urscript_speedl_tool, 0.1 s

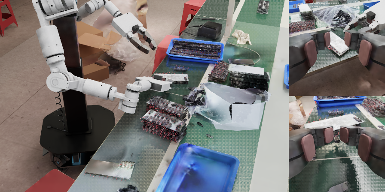R 130 1087 1750, 41 43 81, 89 2 -46, 20. L 40 960 1901, 67 46 -59, -67 4 -74, 48. Base. Camera 1131, 0 56 83, 100 0 0

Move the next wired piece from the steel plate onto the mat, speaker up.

speedl(in_tool([-0.025, -0.012, -0.005, 0.01, -0.05, -0.01]), a=5) # right
rq_move(206) # right
speedl(in_tool([0.000, 0.000, 0.000, 0.00, 0.00, 0.00]), a=5) # left
rq_move(141) # left
set_base([0.000, 0.000, 0.00])
